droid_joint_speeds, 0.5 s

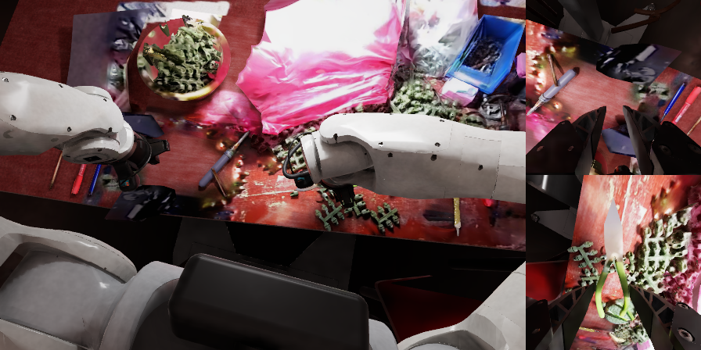R joints 13 -59 -32 -121 15 56 58, 305 -106 102, 11 -19 -98, 87 50 0, 50. L joints 113 45 -71 -135 15 -6 -27, 234 317 104, 5 3 -100, -43 90 0, 26. Camera 95 13 810, 24 6 -97, 25 -97 0

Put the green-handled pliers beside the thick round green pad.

[0.52, 0.01, -0.79, 0.23, 2.27, 0.06, -1.58, 0.90, 0.44, -0.07, -0.66, -0.05, -0.43, 0.39, -0.32, 0.73]
